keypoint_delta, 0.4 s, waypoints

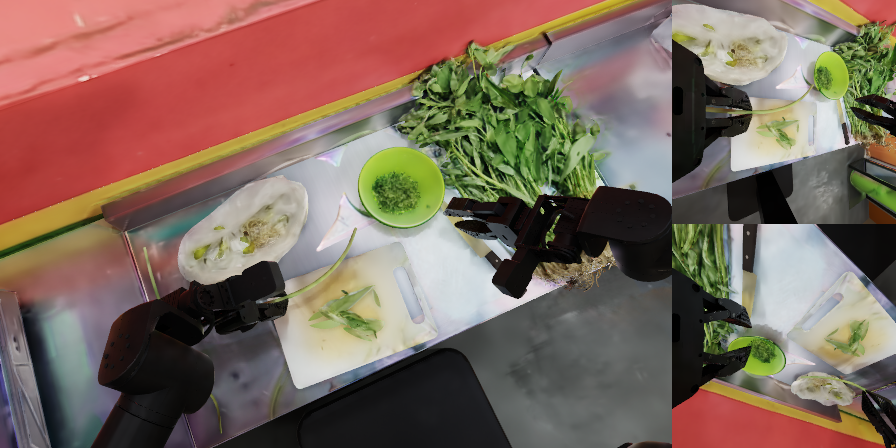R 235 873 263, -51 80 31, -68 -60 41, 38. L -96 869 104, 46 87 17, 35 0 -94, 7. Camera 970, 1 96 27, 100 -1 0

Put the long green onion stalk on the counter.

R488500491516511489498496512 L487495471491499527485499514
